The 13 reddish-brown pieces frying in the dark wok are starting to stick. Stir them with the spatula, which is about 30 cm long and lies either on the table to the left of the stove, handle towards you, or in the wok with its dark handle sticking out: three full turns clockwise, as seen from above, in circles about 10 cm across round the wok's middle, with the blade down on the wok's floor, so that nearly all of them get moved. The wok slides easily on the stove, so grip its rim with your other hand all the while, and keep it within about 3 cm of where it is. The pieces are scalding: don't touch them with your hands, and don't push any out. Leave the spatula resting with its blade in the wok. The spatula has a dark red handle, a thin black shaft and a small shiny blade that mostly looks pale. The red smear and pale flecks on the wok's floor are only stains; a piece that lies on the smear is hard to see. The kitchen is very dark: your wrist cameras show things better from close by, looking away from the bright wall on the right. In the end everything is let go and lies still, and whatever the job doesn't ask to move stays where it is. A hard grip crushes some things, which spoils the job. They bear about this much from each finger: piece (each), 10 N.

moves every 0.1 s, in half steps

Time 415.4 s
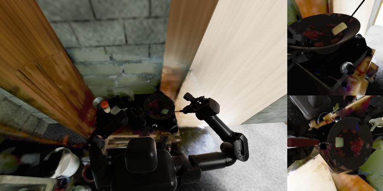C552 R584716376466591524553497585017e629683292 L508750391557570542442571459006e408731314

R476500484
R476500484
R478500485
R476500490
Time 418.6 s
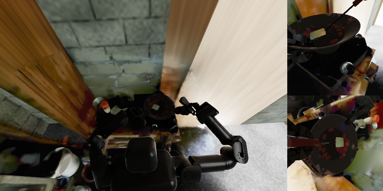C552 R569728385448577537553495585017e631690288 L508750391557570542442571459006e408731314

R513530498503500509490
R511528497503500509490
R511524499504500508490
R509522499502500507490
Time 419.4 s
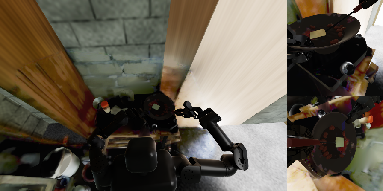C552 R572735385441569542553495584017e632698280 L508750391557570542442571459006e408731314

R508516500
R506516500501500504490
R506514500
R507514498501502503490
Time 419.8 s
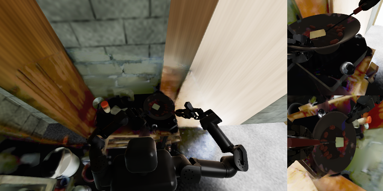C552 R573737385439566543553495584017e632700278 L508750391557570542442571459006e408731314

R506512500
R504514499501500504490
R504514499
R507514498
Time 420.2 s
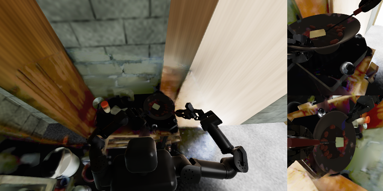C552 R574738385437564544553495584017e632701276 L508750391557570542442571459006e408731314

R506514500501502503490
R506514500
R506514500499502502490
R506514500499500502490
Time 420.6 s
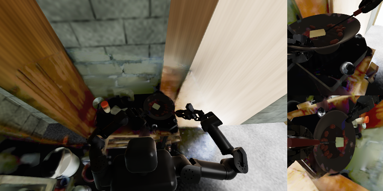C552 R575739385436562545554494584017e632702275 L508750391557570542442571459006e408731314

R508516500501500503490
R506512500
R505510497
R503508499
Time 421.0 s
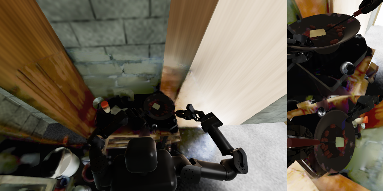C552 R575740385435561545554494584017e632702274 L508750391557570542442571459006e408731314

R503508499e502490501
R503508499
R503506499
R500504500
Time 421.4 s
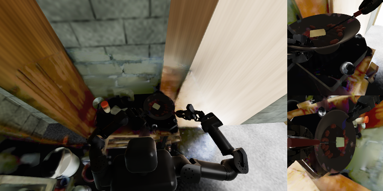C552 R575741385436562545554494584017e632702274 L508750391557570542442571459006e408731314

hold
hold
hold
hold
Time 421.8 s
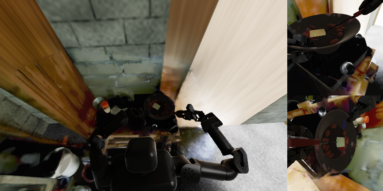C552 R575741385436562545554495584017e632701274 L508750391557570542442571459006e408731314

hold
R500500500499500502527 L500500500500500500522
R500500500500500500527 L500500500500500500522
R500500500500500500523 L494498505500498500517
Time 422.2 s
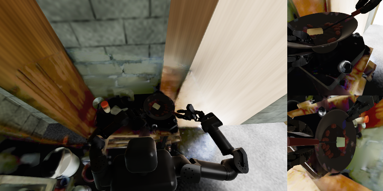C552 R576741385436562545554495584037e632701274 L509751389558571540441570460022e408731314

R500500500500500500509 L490490512503496499507
R500498500 L493492510
L496496507
L497498503
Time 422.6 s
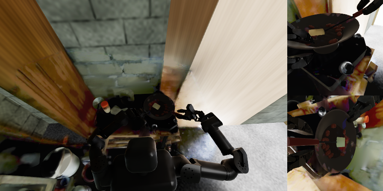C552 R576741385436562545554495584042e632701274 L508750390558570542442571460026e408731313

L497498503
R499488497500500500505 L490490497500498500505
R499476497500500500505 L486482491500500500505
R500468500 L485478487
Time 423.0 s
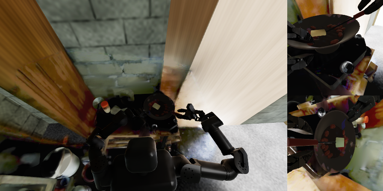C552 R576739385436562545554495584046e632701274 L506748389557570542443571459030e406731313

R500468500 L483480486
R498478499 L490486491
R498476499 L490486493
R498472499 L489482488
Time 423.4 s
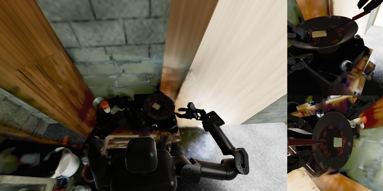C552 R576734385436562545554495584047e632701275 L504744387557570542442571459031e404730312

R498468499 L485478489
R498468499 L486478490
R500470500 L486478491
R500482500 L494486494
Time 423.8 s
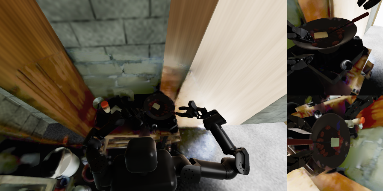C552 R576728385436562545554495584047e632700276 L501740385557570542443571459031e402729311

R500494500 L499494497
hold
hold
hold
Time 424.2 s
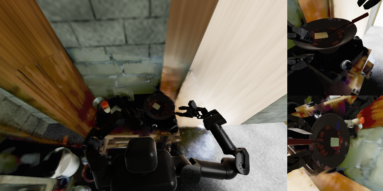C552 R576728385436562545554495584047e632700276 L501740385557570542442571459031e402729311

hold
hold
hold
hold
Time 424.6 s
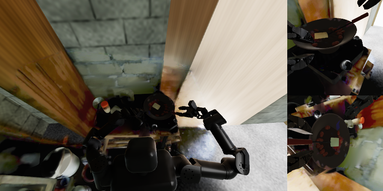C552 R575728385436562545554495584047e632700276 L501740385557570542442571459031e402729311

hold
hold
hold
hold
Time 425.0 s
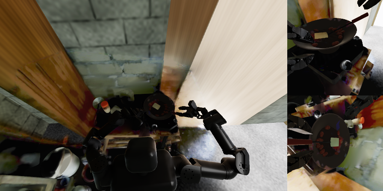C552 R575728385436562545554495584047e632700276 L501740385557570542442571459031e402729311

done
